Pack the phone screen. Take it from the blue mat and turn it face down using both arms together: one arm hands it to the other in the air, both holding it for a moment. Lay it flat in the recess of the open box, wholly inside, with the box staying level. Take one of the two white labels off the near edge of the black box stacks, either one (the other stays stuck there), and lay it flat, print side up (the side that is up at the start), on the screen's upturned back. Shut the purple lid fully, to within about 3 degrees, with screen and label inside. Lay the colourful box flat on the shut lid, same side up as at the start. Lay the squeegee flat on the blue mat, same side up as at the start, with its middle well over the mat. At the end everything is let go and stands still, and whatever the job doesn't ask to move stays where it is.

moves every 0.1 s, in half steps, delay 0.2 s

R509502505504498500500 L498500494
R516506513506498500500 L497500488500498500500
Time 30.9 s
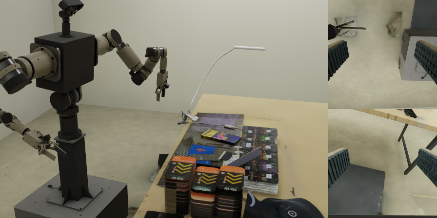C520 R384690627582546466475475406077e262639681 L492690827492599506463503407075e467649861 E500541

R535510527513494499500 L494500476499494498500e511484506
R551516535522490500500e505540392 L492500464499494498500e516480506
R573518550528486499500e526556365 L490500454501492497500
R586522559534486499500 L487502443498488496500
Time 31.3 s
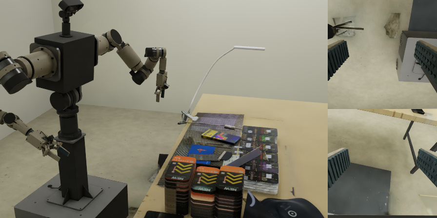C520 R390692631583548472477484404077e263643671 L491690822493600505465503406075e469647860 E500541

R589518567535482496500 L482502432498488496500e511490465
R586518566535482496500 L480500422498486496500e516482461
R575512570536484498500 L483498423498486496500
R569502575536484498500 L481500419498488496500
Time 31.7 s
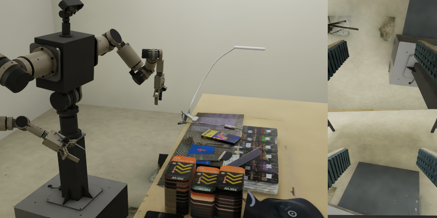C520 R407697644585552496489511401077e274656646 L488690808495600504474503403075e471646853 E500541

R554494583536482498500 L479500420498486496500
R543486588538482497500 L479500418498486496500e503484445
R531480595540482496500 L479500418498486496500e503480445
R520474600538482497500 L482500421498486496500
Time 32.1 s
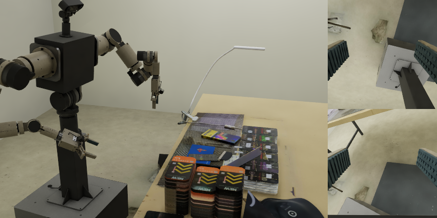C520 R421697662585548523502540408077e289663633 L484690790498600503485502401075e470645839 E500541

R513470603538480497500 L481500419498486496500
R508464607540480496500e546504474 L479500420498486496500
R508466607540482496500 L480500422498488496500
R508466607540480496500 L479498420498488496500
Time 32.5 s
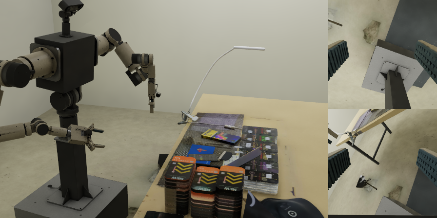C520 R425691686580535548516566427077e300665626 L480690773501600502497502400075e469642826 E500541

R507466605540480496500 L483500427498486496500e466492434
R508468601538482497500 L484500435498488496500e465492441
R506474582530486498500 L483500449499492498500
R504480566523488497500 L487498460499494498500
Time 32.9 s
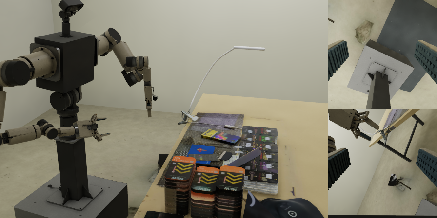C520 R427683709573514567527585454077e312667624 L476690756504600501507501400075e463639812 E500541

R503488544516492498500 L494500474
R503494527509494501500 L496500484500496500500
R502496514 L497500493
hold
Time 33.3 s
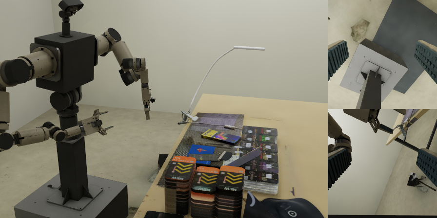C520 R428679722567501574531590470077e322669625 L474690749505600501511500401075e460637805 E500541

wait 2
B505499499
B510499498
B515499496
B518498496
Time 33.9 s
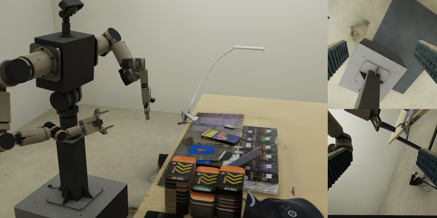C520 R428679723566500575531591472077e324669625 L474690748505600501512500401075e460636804 E500541

B519498495
B520497495
B520497495
B520497495
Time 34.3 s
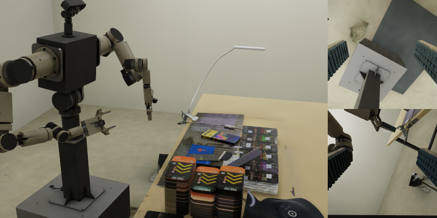C520 R431679721567500574531591472077e326669624 L478690745505600501512500401075e464636802 E500541

B520497495
B520497495
B520497495
B520498495
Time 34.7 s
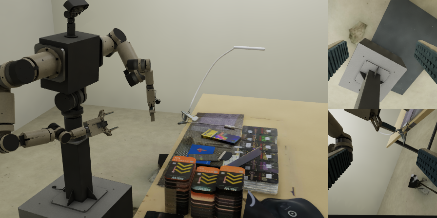C520 R435679718568500574531591471077e329669621 L482690742505600501511500401075e468636799 E500541

B519498495
B519498495
B519497495
B520497495
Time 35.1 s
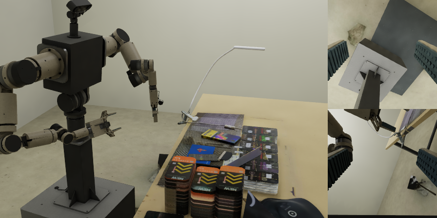C520 R439679715568500573531591471077e332669619 L486690739505600501510500400075e473636795 E500541

B520497495
B520497495
B520497495
B520497495
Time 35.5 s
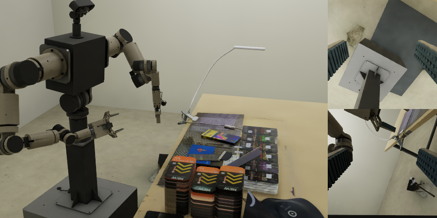C520 R443679712569500573530591471077e335669617 L490690735505600501509500400075e478636792 E500541

B520497494
B520498494
B520498495
B520498495
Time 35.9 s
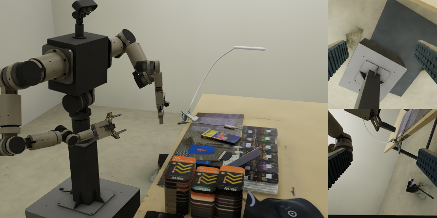C520 R447679708570500572530591470077e338669615 L494690731505600501508500400075e482636789 E500541

B520497495
B520497495
B520497495
B519497495
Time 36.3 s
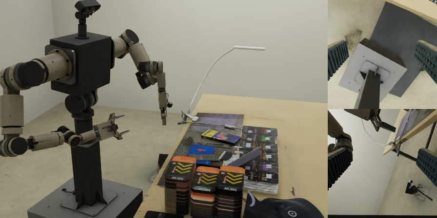C520 R451679705570500571530591470077e341669613 L498690728505600501507500400075e487636785 E500541

B519497495
B519497495
B520498495
B520498495
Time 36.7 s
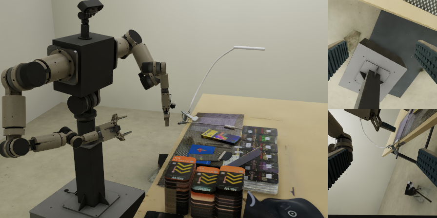C520 R455679702571500570529591470077e344669611 L502690724505600501506500400075e491636782 E500541

B520498495
B520497495
B520497495
B520497494
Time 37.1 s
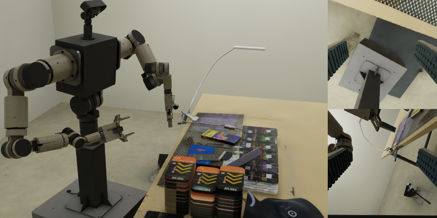C520 R458679699572500570529591470077e347669609 L506690721505600500505500400075e496636778 E500541

B520497494
B520497495
B520498495
B520498495
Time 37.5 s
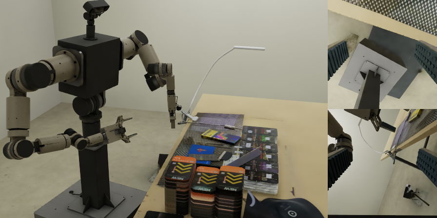C520 R462679696572500569529591469077e350669607 L510690717505600500504500400075e500636774 E500541

B520498495
B520497495
B520497495
B520497495
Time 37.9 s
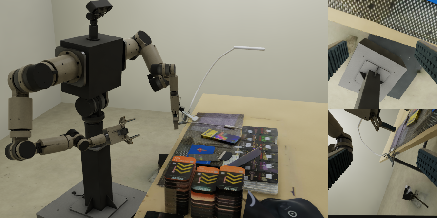C520 R466679692573500568529591469077e353669605 L514690713505600500503500400075e505636771 E500541

B520497495
B519498495
B519498495
B519498494
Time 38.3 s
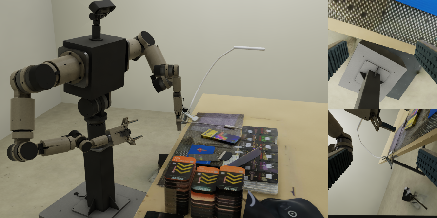C520 R469679689574500568528591469077e355669602 L518690709505600500502500400075e509636767 E500541

B520497495
B520497495
B520497495
B520497495
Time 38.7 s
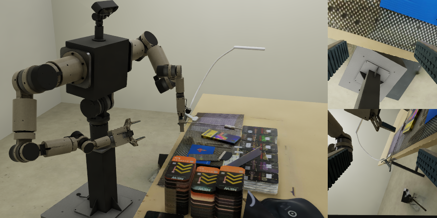C520 R473679686574500567528591469077e358669600 L521690706505600500501500400075e513636763 E500541

B520497495
B520498495
B520498495
B520498494
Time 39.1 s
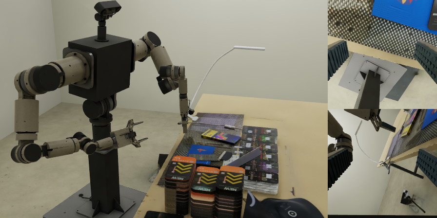C520 R476679682575500566528591468077e361669598 L525690702505600500500500400075e518636760 E500541

B520497494
B520497495
B520497495
B520497495
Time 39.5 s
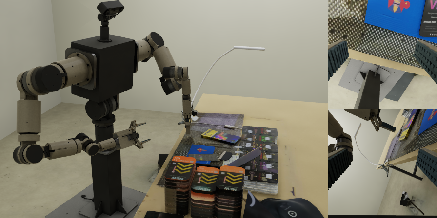C520 R480679679575500566527591468077e364669595 L529690698505600500499500400075e522636756 E500541

B520498495
B520498495
B520498495
B520497495
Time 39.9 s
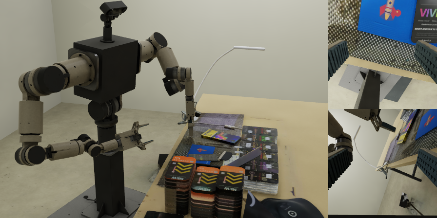C520 R484679675576500565527591468077e366669593 L533690694505600500499500400075e526636752 E500541

B520497494
B520497494
B520498495
B520498495
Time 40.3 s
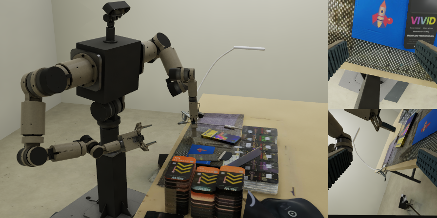C520 R487679672577500564527591467077e369669591 L536690690505600500498500400075e530636748 E500541

B520498495
B520497495
B520497495
B520497495
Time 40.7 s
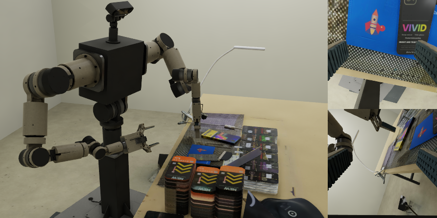C520 R491679668577500563526591467077e372669588 L540690686505600500497500400075e535636744 E500541

B520498495
B519498495
B519498495
B519497495
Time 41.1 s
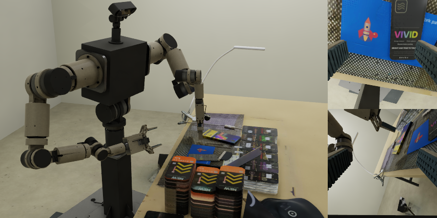C520 R494679665578500563526591467077e374669586 L543690682505600500496500400075e539636740 E500541

B520497495
B520497495
B520498495
B520498495
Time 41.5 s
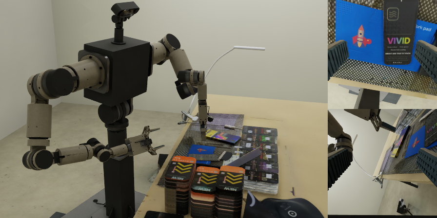C520 R497679661578500562526591467077e377669583 L547690678505600500495500400075e543636736 E500541

B515498496
B510498497
B506499498
hold
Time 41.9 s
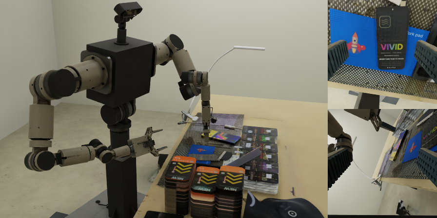C520 R500679658579500561525591467077e379669581 L550690674505600500494500400075e546636732 E500541

hold
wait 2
L499512496
L499524491499500503500
L498550487500498507500
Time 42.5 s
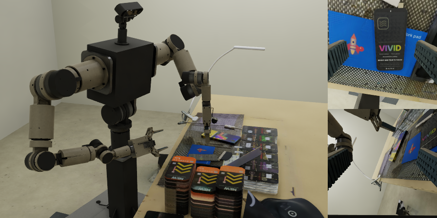C520 R501679657579500561525591466077e380669581 L551691673505600500494500400075e547637732 E500541

L497574481500496507500
L496572486
L497564492502500503500
L498548497
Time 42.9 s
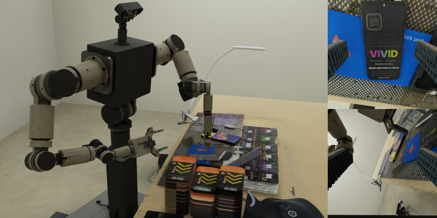C520 R501679657579500561525591466077e380669581 L550703669501600499496499400075e545639732 E500541

L500530500
L500514500
hold
hold
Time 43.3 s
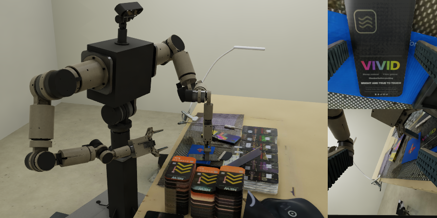C520 R501679657579500561525591466077e380669581 L550712668500600500496500400075e543640731 E500541

hold
L501506502
L501512502498498501500
L500506500498498501481
L500498500500500500481
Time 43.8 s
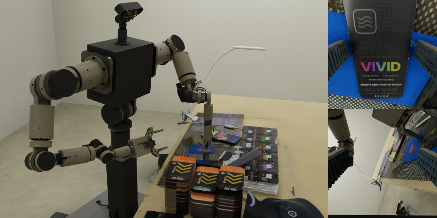C520 R501679657579500561525591466077e380669581 L550713668500600500496500400075e543641732 E500541

L499496498500500500485
L500498500500500500489
L500488500500500500489
R501500502 L500478500500500500489
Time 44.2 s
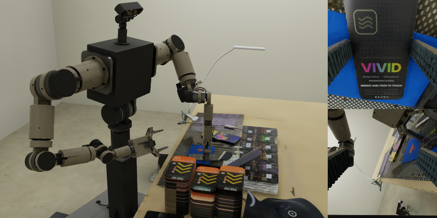C520 R501679657579500561525591467077e380669581 L550713669500600500497500400068e543641732 E500541

R504498502 L498458497496504501490
R505498504 L495442496492506503490e505500504
R506498506 L487448494481516508490e512520526
R506498506 L477456494472528512490
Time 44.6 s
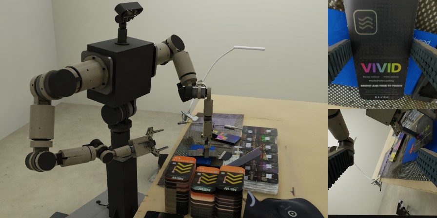C520 R501679658579500561525591467077e380669581 L550706669499600498495498400068e545641733 E500541

R509498506 L474462498467532512490
R512498507 L472466494464534514490
R513496508 L472466494462536515490
R514496510 L471468495462536515490
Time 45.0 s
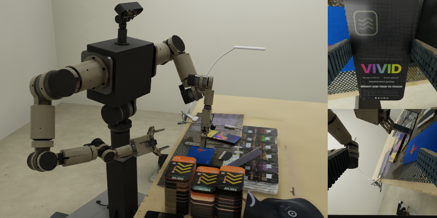C520 R503678659579501561525591467077e381670583 L544695667487596477474474407068e549647742 E500541

R516494513 L472470497462534515490
R517494515 L472470497459532515490
R518494512 L472472497458530516490
R518494512501502497500 L472474497458528516490
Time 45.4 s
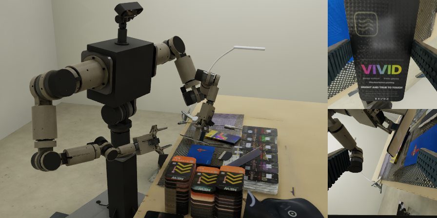C520 R506677661579501561525591467077e384671585 L537688665466583455456444430068e551654755 E500541

R518496512 L471476495457526514490
R515496512 L471476495455524515490
R512496511 L472476497454522518490
R511496509 L472478497454520518490
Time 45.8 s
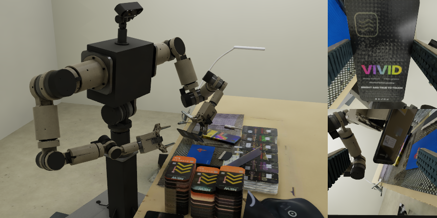C520 R510676664580500560526591467077e387672589 L530681664446559440452420465068e549661764 E500541

R509498506 L472478497453518519490
R508498504 L471478495453518519490
R506498506 L473480496456516517490
R505498504 L478480495459516515490
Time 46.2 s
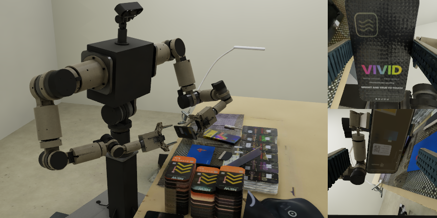C520 R512676666580499560526591467077e389673591 L523676663429526435462408505068e544665767 E500541

R504498502 L485486496473510510490
R504498502 L492490496486506507490
L496496501492504503490
hold
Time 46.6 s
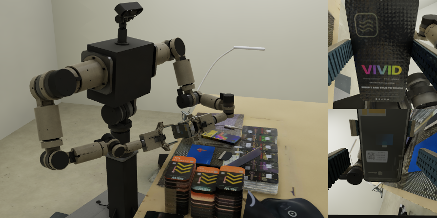C520 R513675667580499560526591467077e390673592 L519673663421502439473409532068e542664761 E500541

hold
hold
R506500506
R512502511499500503500
R520502520498502504500
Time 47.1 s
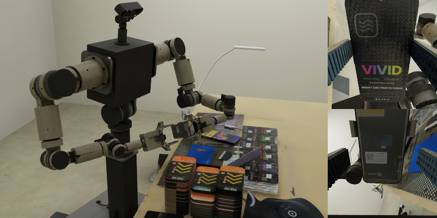C520 R513675667580499560526591467077e390673593 L518672663420500440474410534068e543663760 E500541

R525500527498504504500
R519498521
R514498514499500503500
R507500507499500503482
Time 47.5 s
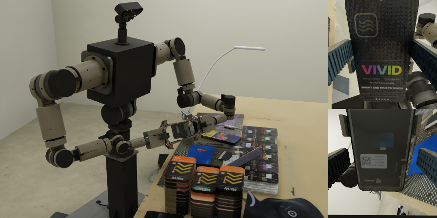C520 R518676671581503559523591465077e393675599 L518672663420500440474410535068e543663760 E500541

R501498502500500500482
R500500500500500500487
R500500500500500500491
R500500500500500500491
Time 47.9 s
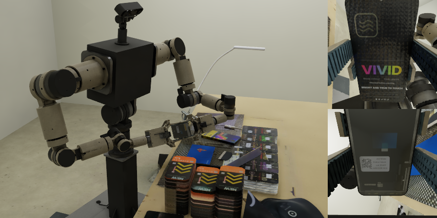C520 R519676672581504559522591464069e394675601 L518672663420500440474410535068e543663760 E500541

R500500500500500500491
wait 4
B504503503
B507507507
B511511509
B513514510
B513515511
B513515512
